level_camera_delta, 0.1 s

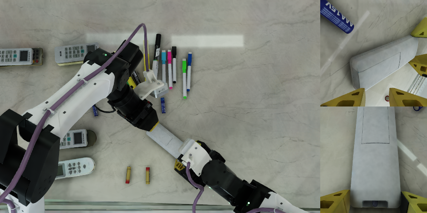R 57 833 35, -58 67 47, 64 0 77, 44. L -39 799 113, 49 76 -44, 59 -65 -48, 21. Camera 847, -1 98 20, 100 1 0

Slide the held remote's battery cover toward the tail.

R500500500500500500490 L498502498499499501501
